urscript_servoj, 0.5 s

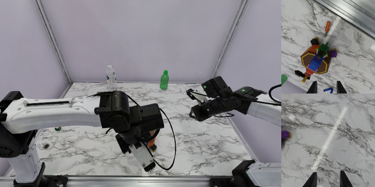R joints 30 66 56 -48 1 1, 255 -256 177, 47 25 -84, 47 -88 0, 28. L joints -82 108 106 -75 -12 71, 92 6 195, 25 -18 -95, -45 85 -28, 29. Camera -174 1 659, 77 -1 -64, 0 -100 1
servoj([0.5223, 1.1518, 0.9701, -0.8319, 0.0106, 0.0253]) # right
rq_move(179) # right
servoj([-1.4280, 1.8764, 1.8443, -1.3101, -0.2093, 1.2375]) # left
rq_move(175) # left

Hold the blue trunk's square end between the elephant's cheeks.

rq_move(181) # right
servoj([-1.5244, 2.1076, 1.9571, -1.3160, -0.2554, 1.3988]) # left
rq_move(178) # left
